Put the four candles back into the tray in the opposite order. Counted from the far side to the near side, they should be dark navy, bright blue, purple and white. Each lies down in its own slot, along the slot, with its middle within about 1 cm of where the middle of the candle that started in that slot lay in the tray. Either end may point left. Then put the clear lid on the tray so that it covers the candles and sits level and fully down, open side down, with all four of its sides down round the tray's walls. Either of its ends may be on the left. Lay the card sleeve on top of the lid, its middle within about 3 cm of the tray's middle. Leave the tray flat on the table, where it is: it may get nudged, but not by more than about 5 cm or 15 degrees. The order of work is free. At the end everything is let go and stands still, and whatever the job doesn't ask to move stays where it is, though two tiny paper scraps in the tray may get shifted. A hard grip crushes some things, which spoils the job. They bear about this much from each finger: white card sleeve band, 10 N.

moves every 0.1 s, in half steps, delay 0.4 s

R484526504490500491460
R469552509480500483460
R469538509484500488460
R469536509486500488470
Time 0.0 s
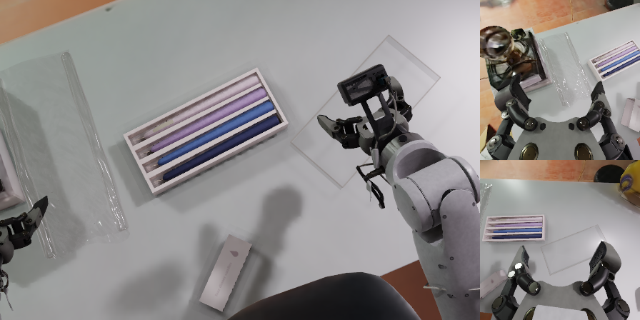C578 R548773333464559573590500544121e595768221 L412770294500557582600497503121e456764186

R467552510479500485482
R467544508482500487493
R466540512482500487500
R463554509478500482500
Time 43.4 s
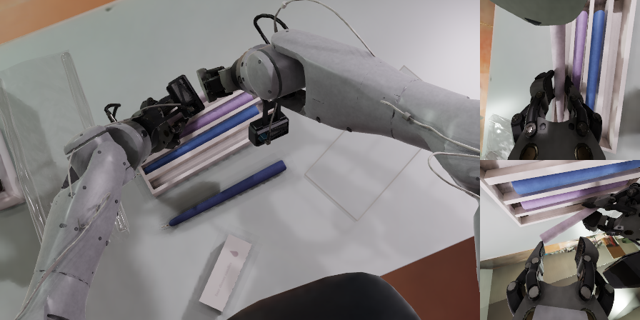C578 R493796348459589522415472454061e579706294 L476814339544571554554526420018e437742232

R499502496 L499506496
R526492504 L506498499
R552484515 L513492505
R556484524 L513492505
R566490524495502495500 L517488508497500505490
R573496512490496491500 L514484512495500511490
R570496517492498492500 L518478513498502508490
R572498516491500494500 L512478509495502513490
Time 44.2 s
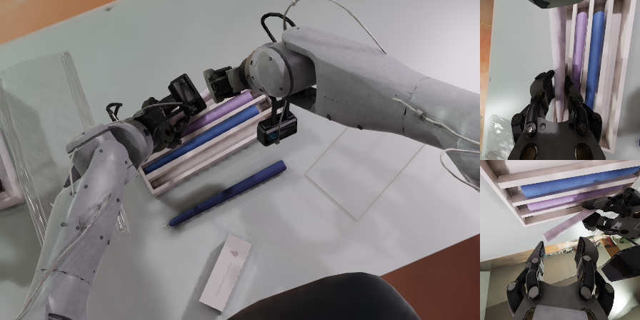C578 R497795348458589520416471453061e582705294 L477814339544572553554526420017e437742232

R578500509489498493500 L508482508488500522490
R571502511492500492500 L514478510492500517490
R565500512492500492500 L525484481488502507490
R564500507492498492500 L529494449481502503490
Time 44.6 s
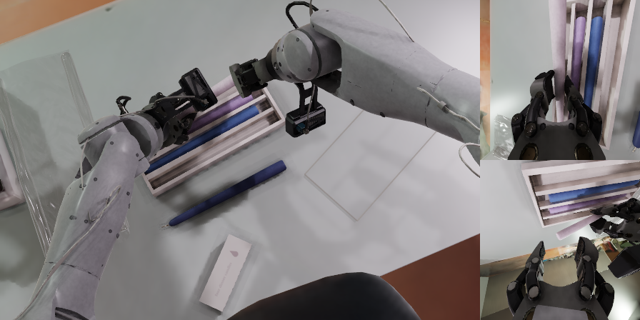C578 R508794348461591511417471453061e588702294 L479813340538578550553526419017e440741235

R554500513495500495500 L529494458485502501490
R530500513 L525494465488500499490
R516500510 L521494464487500501490
R511500507 L525494465490502500490
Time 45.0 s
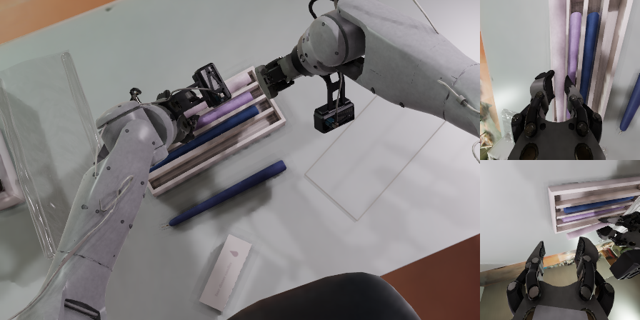C578 R520795348465594502417470452061e591701294 L482811337529586541550523416017e442740237

R511500507 L521494472490500500490e494498499
R509500506 L512496486e493494502
R509500506 L504494493498502501490
R507500506 L505494489498500500490
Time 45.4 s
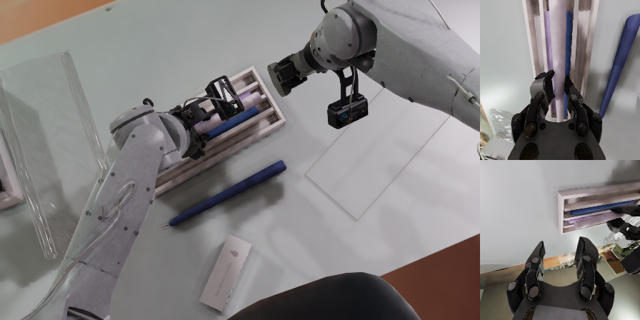C578 R524795348466594501417470452061e593701294 L486810328528590532549515414017e443742235

R505498505 L509496488496500499490
R503498505 L507498489
R503500503 L506496491496500499490
L509496490
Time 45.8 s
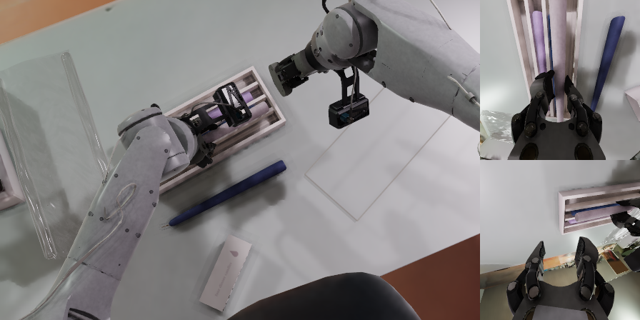C578 R525795349466594501417471453061e593701294 L489810324528592528549511413017e442742235

L508496492496500499490
L508496494
L504496499
L503494503
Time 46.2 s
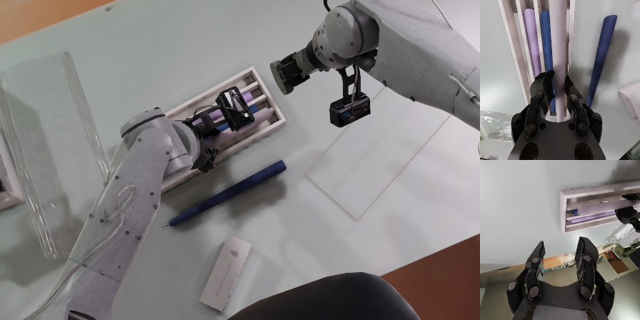C578 R525795349467594501417471453061e593701294 L490810321528593525549509413017e442743235

L501496502
L501496502
L501496502
hold
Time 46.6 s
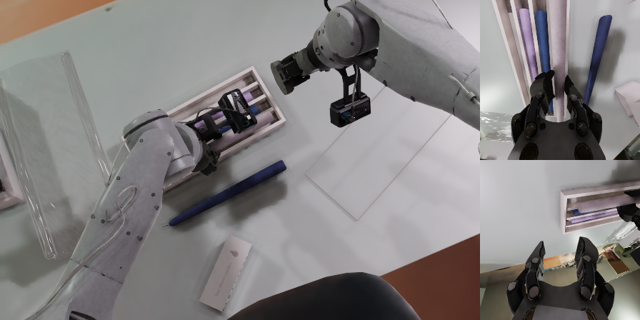C578 R526795349467594501417471453061e593701294 L490810320528593523549507413017e443743235

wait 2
L503508505497500505490
L504514507496500509490
L505514505496500509490
L501514502496498509490
L501514502496500509490
L503512503496500507490
L505510505497500505490
L505508505497500505490
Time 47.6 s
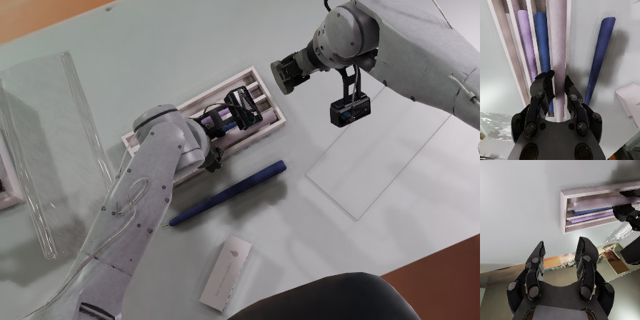C578 R526795349467594501417471453061e593701294 L492812321524595521549507413017e446742238

L503506503499500504514
L500502500500500502511
L496502499500500502509
L496502499
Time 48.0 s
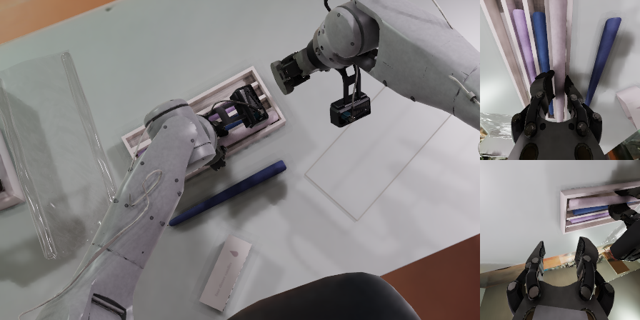C578 R526795349467594501417471453061e593701294 L493814322520596518549507413017e450740240

hold
hold
hold
hold
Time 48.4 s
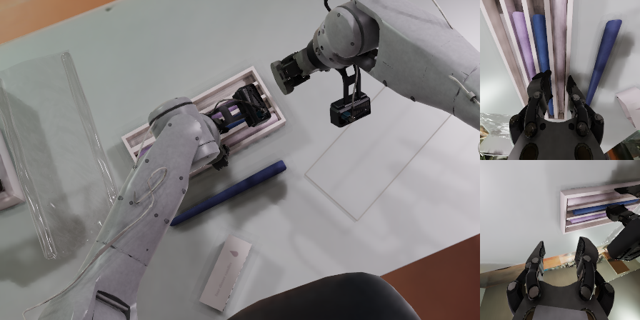C578 R526795349467594501417471453061e593701294 L493814322519597518549507413027e451740241

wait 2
L509490480499500496509
L520478460500500490509
L526486451501500486506
L522498452501500488500
L519504457500502490500
L514504466500502492500
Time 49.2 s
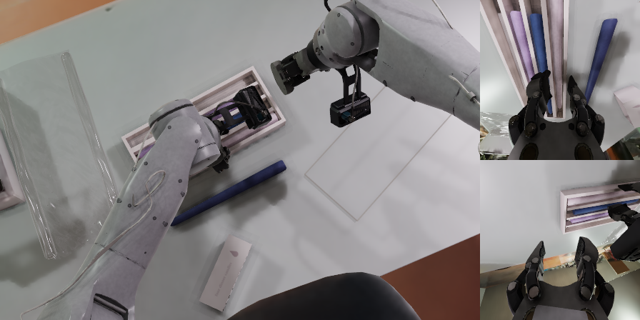C578 R526795349467594501417471453061e593701294 L494812320520596518549506413033e450741239

L509502482
L508500485499498496500
L508500483499498494500
L507502481e482500489
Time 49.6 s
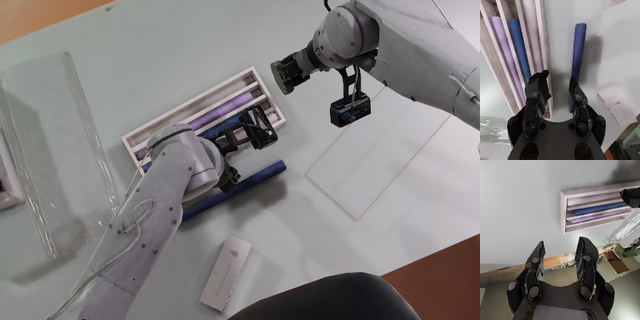C578 R526795349467594501417471453061e593701294 L499811311527594519548504412036e445746232

L506502485499500496500e481496493
L505500487
L505500489501500496500
L508502485
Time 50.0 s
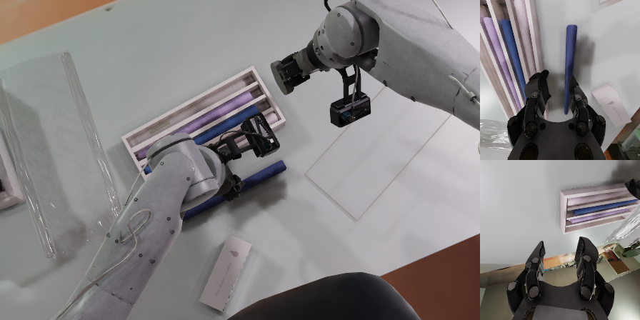C578 R526795349467594501417471453061e593701294 L500812308530594519549502413036e443747229

L503504486
L502500492
hold
hold
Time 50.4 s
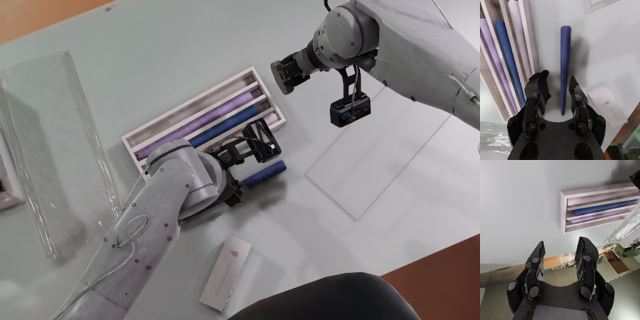C578 R526795349467594501417471453061e593701294 L502811306532593519548501412036e441747228

hold
hold
hold
hold
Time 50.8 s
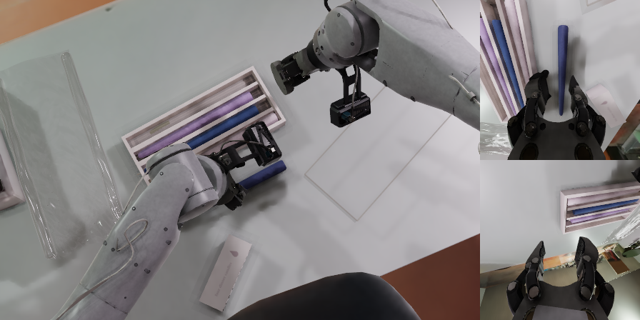C578 R526795349467594501417471453061e593701294 L502812305533593519548501413036e440748227

hold
L488516491500502498500
L476530482
L477526484
L485520486
L486518488
L481522485500502500500
L486516488
L491516494
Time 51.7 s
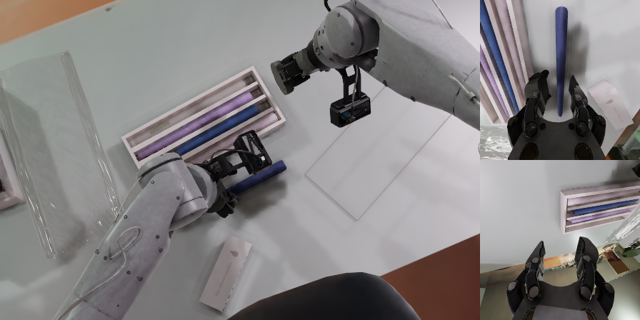C578 R526795349467594501417471453061e593701294 L498816302534592519548500412036e438749224

L497514497
L497516497
L497514497
L499512498
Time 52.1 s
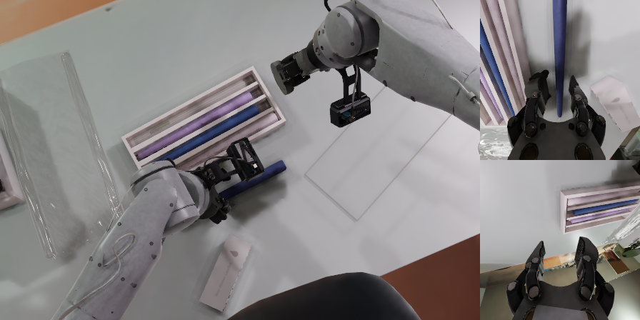C578 R526795349467594501417471453061e593701294 L495819300534592519548500412036e436749222

L500512498
L500510498
L502508499
L502504499500502500464
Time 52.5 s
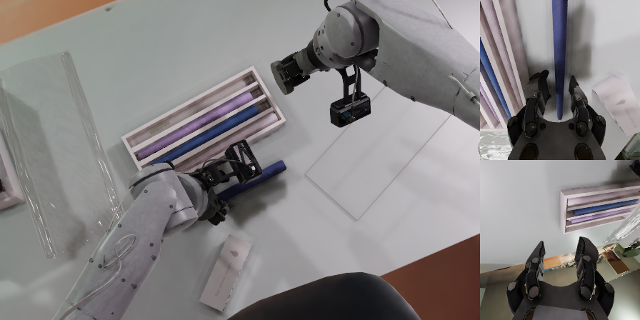C578 R526795349467594501417471453061e593701294 L495822300534592519548500412036e436749221

L502504499500502500464
L500504498500500500478
L500502498500500500485
L500502498498500500485
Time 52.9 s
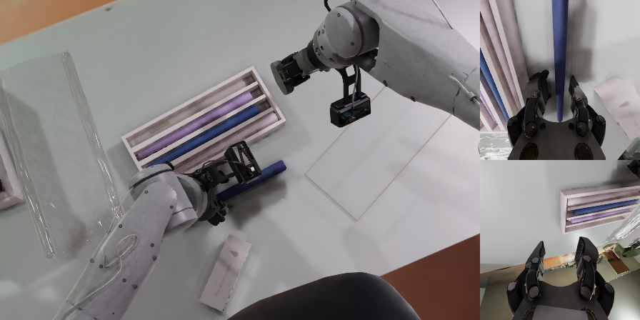C578 R526795349467594501417471453061e593701294 L494823300534592519547501412030e436750221

L500504498498500500486
hold
hold
hold
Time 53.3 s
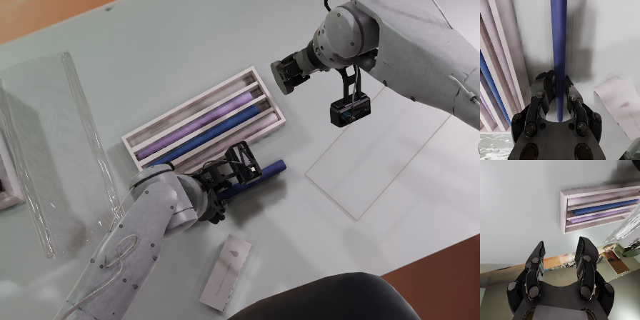C578 R526795349467594501417471453061e593701294 L495823300534592519547501412016e436750221

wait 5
L500468498
L500434498
L497408520
L489400536
L480436557509500504490
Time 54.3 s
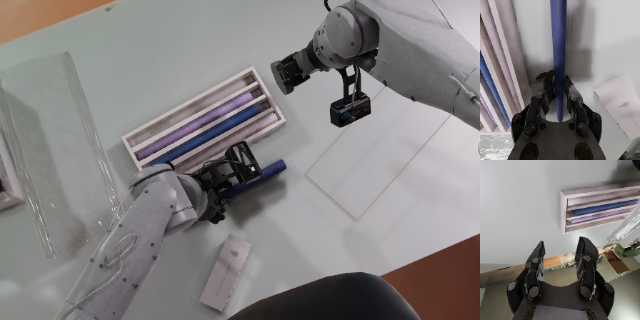C578 R526795349467594501417471453061e593701294 L495822299534592518547500412016e436749221

L474476572513500507490
L475496570510498509490
L475498570512498509490
L477500570513500507490
